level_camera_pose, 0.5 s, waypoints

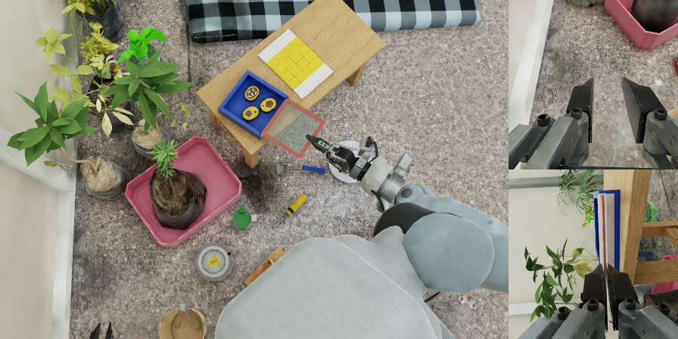R 135 1160 379, -82 7 57, 6 100 -4, 4. L -339 1186 -61, -7 71 70, 100 0 9, 23. Camera 1436, 0 97 25, 100 0 0
R534790345418507557506600496004 L415796235493571570600500509023

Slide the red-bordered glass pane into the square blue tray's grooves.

R531792348418505557504600497000 L415796235493571570600500509024
